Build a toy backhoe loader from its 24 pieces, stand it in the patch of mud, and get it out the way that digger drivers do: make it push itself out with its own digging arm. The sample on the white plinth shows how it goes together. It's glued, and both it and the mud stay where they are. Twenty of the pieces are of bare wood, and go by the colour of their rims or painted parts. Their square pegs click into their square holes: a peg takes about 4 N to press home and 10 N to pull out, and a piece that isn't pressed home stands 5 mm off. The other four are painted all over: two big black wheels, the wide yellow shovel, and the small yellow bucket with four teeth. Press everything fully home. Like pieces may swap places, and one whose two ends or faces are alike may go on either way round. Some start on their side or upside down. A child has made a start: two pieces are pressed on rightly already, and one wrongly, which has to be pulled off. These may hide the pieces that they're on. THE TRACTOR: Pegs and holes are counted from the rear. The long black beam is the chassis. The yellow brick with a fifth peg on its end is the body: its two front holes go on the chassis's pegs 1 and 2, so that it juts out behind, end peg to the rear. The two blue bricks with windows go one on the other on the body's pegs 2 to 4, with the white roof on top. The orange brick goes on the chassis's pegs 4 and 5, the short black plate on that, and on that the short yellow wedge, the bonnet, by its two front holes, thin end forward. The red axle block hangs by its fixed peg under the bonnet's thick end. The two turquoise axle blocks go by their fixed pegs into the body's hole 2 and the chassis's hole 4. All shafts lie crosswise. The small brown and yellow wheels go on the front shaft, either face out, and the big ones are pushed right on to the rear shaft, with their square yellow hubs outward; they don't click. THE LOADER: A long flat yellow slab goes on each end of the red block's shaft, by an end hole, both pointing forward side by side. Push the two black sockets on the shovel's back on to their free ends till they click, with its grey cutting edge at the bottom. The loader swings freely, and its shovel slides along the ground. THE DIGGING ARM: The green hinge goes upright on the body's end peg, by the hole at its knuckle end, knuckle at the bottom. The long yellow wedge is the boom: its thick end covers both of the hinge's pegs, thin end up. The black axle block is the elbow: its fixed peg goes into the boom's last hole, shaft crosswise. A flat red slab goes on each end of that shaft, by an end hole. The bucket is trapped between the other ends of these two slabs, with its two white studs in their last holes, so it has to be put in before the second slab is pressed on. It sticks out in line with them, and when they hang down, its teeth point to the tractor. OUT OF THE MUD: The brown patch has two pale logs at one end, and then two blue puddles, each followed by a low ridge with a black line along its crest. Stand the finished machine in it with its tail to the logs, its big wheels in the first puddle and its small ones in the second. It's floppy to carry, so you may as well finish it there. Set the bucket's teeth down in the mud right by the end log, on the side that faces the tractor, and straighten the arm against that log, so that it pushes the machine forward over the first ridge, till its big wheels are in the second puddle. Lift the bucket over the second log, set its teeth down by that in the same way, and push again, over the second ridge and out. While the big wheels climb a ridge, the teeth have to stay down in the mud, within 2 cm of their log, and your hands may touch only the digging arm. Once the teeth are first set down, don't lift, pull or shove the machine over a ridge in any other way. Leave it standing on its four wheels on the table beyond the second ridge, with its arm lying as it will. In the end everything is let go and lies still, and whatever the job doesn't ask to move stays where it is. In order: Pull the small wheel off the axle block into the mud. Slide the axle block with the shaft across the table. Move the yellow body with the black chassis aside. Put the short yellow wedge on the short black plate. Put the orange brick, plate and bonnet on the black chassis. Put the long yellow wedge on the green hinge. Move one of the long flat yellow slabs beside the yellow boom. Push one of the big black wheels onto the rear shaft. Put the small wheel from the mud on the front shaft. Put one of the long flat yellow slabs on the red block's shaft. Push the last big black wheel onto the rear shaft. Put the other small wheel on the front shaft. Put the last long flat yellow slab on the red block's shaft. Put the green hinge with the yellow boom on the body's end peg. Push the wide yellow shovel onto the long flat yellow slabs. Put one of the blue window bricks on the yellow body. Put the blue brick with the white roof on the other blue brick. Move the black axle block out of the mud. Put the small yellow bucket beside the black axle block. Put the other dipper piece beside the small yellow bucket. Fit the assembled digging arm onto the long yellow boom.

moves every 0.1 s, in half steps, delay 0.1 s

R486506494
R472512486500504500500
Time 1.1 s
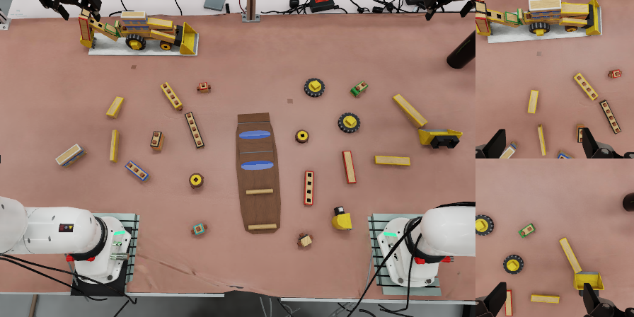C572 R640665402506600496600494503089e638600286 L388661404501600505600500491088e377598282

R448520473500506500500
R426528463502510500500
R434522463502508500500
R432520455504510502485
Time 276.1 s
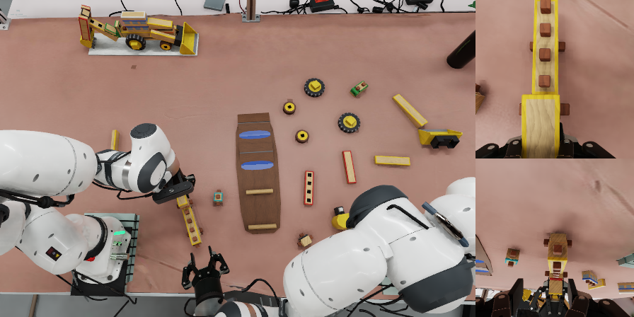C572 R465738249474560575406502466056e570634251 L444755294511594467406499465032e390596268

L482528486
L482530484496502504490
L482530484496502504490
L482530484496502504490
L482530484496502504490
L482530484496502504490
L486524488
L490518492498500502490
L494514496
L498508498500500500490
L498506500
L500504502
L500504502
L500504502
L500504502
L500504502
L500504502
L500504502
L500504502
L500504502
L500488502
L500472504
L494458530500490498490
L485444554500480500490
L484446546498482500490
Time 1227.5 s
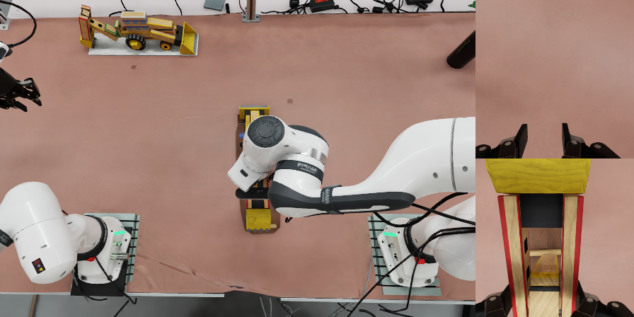C572 R509717301498600501400498501068e615600270 L332701358501600500591499541044e306639242

R494498490544500508490
R494498488544498508490
R492498484542498508490
R492498482542498508490
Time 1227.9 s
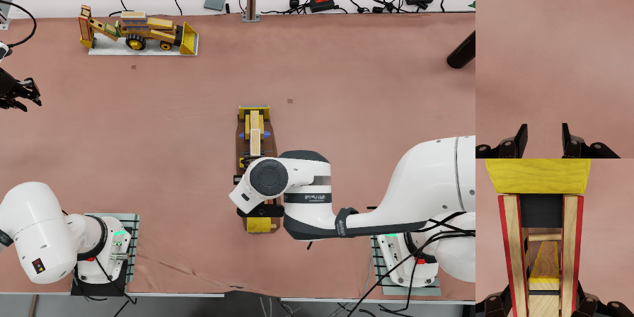C572 R510718300498598521400497500068e616599267 L332701358501600500591499541044e306639242

R492500482540498508490
R492500482540498508490
R490500480540498506490
R488502480540498506490
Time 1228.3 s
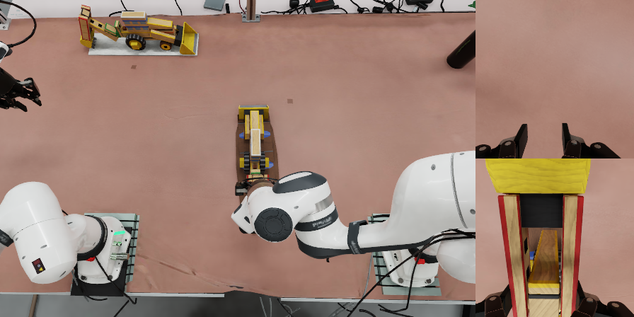C572 R510719299496590543400496499068e616599264 L332701358501600500591499541044e306639242

R484502478540498506490
R482504476538498504490
R480504476538498504490
R478506476540498504490
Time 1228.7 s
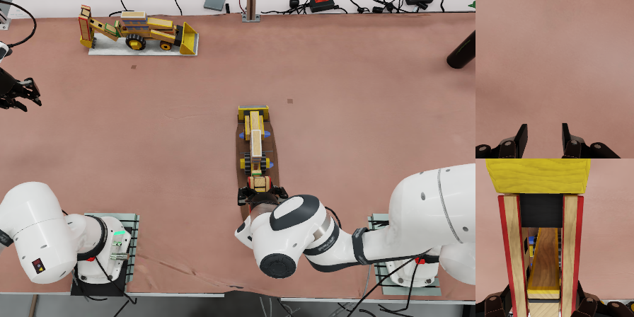C572 R512719298495576565400495498068e612600264 L332701358501600500591499541044e306639242

R476506476540498504490
R474508476540498504490
R472510476536498504490
R472510476534498504490
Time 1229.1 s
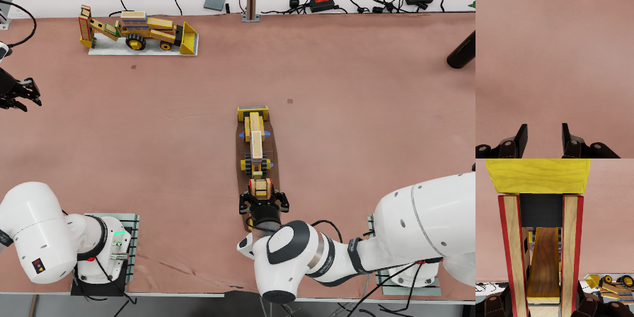C572 R512719297494561579400496496068e607602264 L332701358501600500591499541044e306639242

R472510478528498504490
R474510480522498504490
R474510482516496504490
R474508486512496504490
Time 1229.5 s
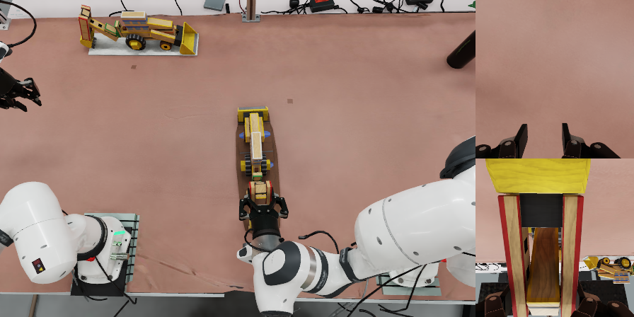C572 R512720295495546589400496496068e598606265 L332701358501600500591499541044e306639242

R474508488506496504490
R476508488
R476508488
R476508488
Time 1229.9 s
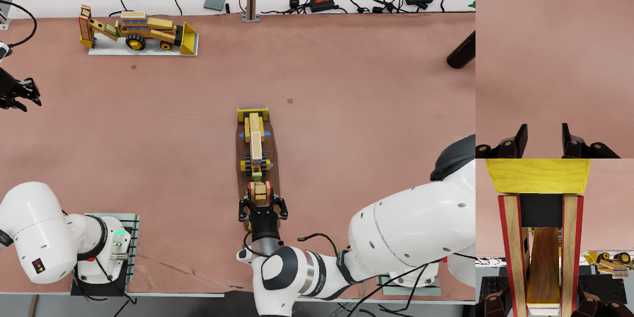C572 R512720295495543590400496496068e596608265 L332701358500600500591500541044e306638242

R478508488
R482508488
R488506492
R494504498
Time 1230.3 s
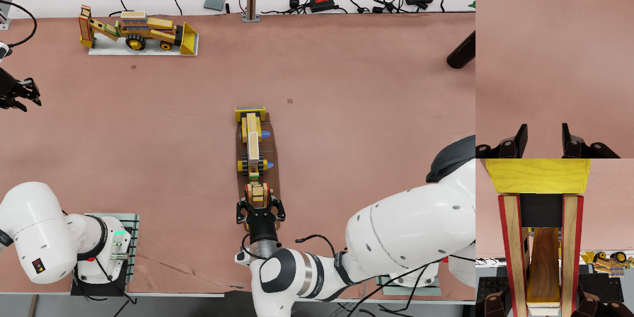C572 R510721294493542590400495494068e594609265 L332701358500600500591500541044e306638242

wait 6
R504502500500500498490
R504504498
R508504496502500496490
R512506494504502496490
R514508492506502494490
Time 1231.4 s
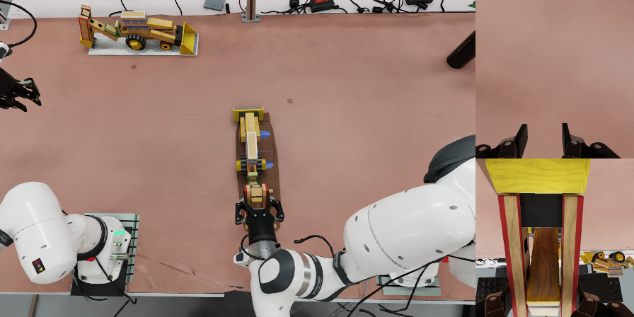C572 R509721293492542590400494494068e594609265 L332701358500600500591500541044e306638242

R518508490508502494490
R520508490508502492490
R522506492510504492490
R524504496510504492490
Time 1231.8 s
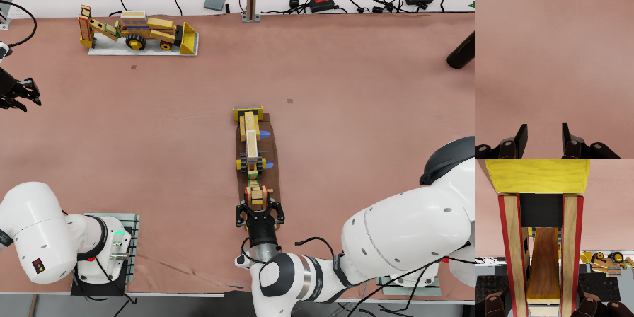C572 R509722292492541591400496493068e593610264 L332701358500600500591500541044e306638242

R524502498508506492490
R524500500508506494490
R524498502506506494490
R524498504506506494490
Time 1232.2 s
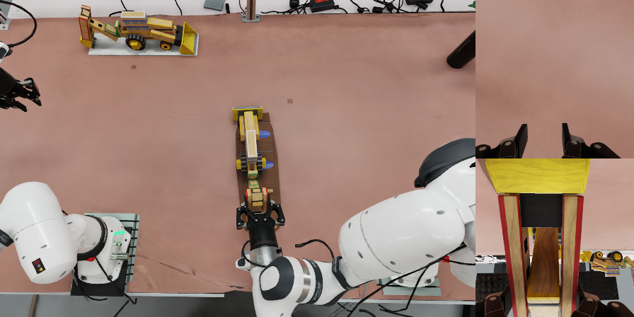C572 R509723291491540591400496492068e591611264 L332701358500600500591500541044e306638242

R524496504506506494490
R524496504506506494490
R524496504506506494490
R522498504504506494490
R518498502502506496490
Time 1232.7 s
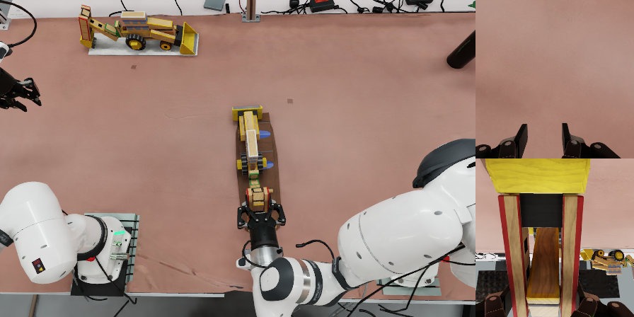C572 R510723291493538592400497493068e591611264 L332701358500600500591500541044e306638242

R514498502500504496490
R512498502
R512498500
R510498500
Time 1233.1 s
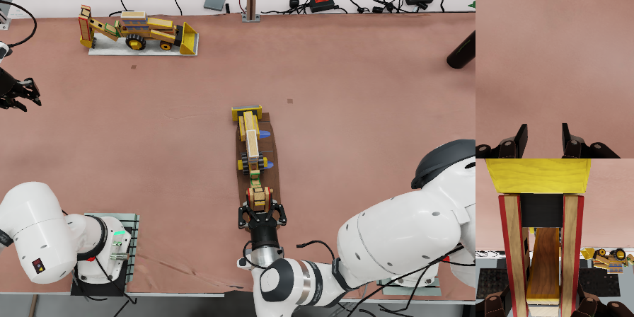C572 R511723291493537593400498494068e590611264 L332701358500600500591500541044e306638242

R508498500
R506498500
R506498500
R504498502
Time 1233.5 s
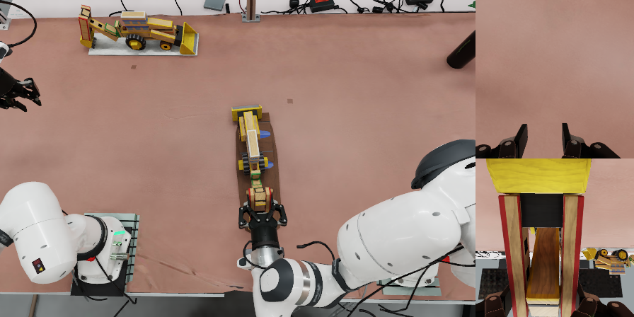C572 R512723291495537593400498495068e590611264 L332701358500600500591500541044e306638242

R504498502
R504498502
R504498502
hold
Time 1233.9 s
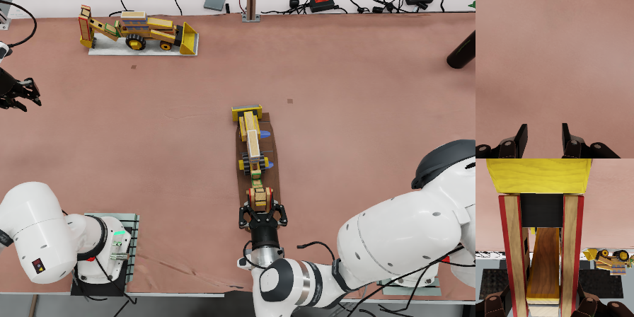C572 R512723291495538593400498495068e590611264 L332701358500600500591500541044e306638242

hold
hold
hold
R500498502
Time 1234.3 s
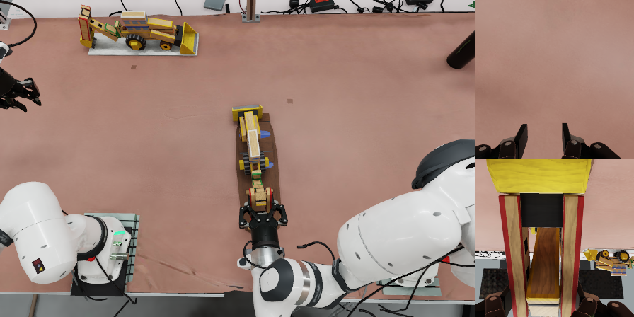C572 R512723291495538593400499495068e590611264 L332701358500600500591500541044e306638242

R498498502496498500490
R498500500498498500490
R498502496502498500490
R498506492506498500490
R498510486510498502490
